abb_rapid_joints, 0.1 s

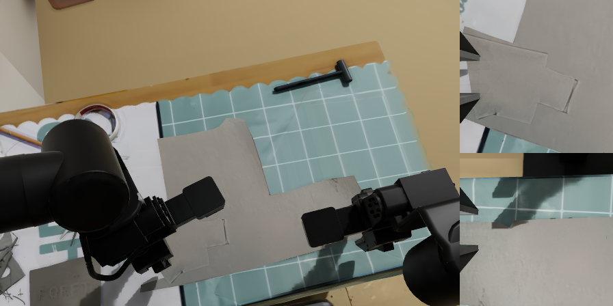R joints -45 -60 87 -149 41 86 83, 241 -203 49, 0 0 -100, 100 5 0, 33. L joints -94 42 -112 -123 110 69 32, 274 144 45, 0 0 -100, -95 -32 0, 37. Camera 160 39 756, 34 -7 -94, -19 -98 0
T_ROB_R: MoveAbsJ [-44.6,-60.3,87.0,-149.4,40.8,85.7,83.5], vmax, fine, tool0;
T_ROB_R: g_MoveTo 33.4;
T_ROB_L: MoveAbsJ [-94.3,42.3,-112.2,-123.3,110.5,68.8,31.7], vmax, fine, tool0;
T_ROB_L: g_MoveTo 36.6;

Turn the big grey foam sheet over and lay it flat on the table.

T_ROB_R: g_MoveTo 33.6;
T_ROB_L: MoveAbsJ [-94.1,40.6,-112.2,-125.0,110.4,69.2,32.3], vmax, fine, tool0;
T_ROB_L: g_MoveTo 36.3;
